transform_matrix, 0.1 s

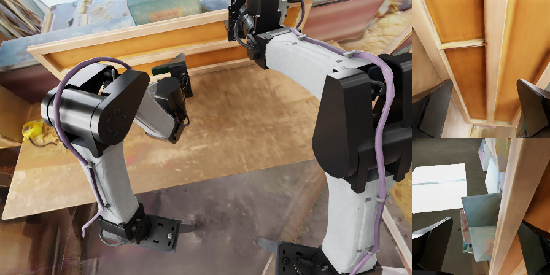R 609 73 237, 94 31 -17, -16 -5 -99, 87. L 494 207 97, 94 33 -8, 8 1 100, 86. Camera 49 4 560, 40 16 -90, 18 -98 -9
right matrix: 0.311 -0.160 0.937 0.609 -0.951 -0.048 0.307 0.073 -0.004 -0.986 -0.167 0.237; gripper: 0.087
left matrix: -0.326 0.081 0.942 0.494 0.945 0.008 0.327 0.207 0.019 0.997 -0.080 0.097; gripper: 0.086

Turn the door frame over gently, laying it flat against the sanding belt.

right matrix: 0.330 -0.223 0.917 0.609 -0.944 -0.074 0.322 0.078 -0.004 -0.972 -0.235 0.206
left matrix: -0.335 0.022 0.942 0.502 0.942 -0.003 0.335 0.211 0.010 1.000 -0.020 0.109; gripper: 0.087
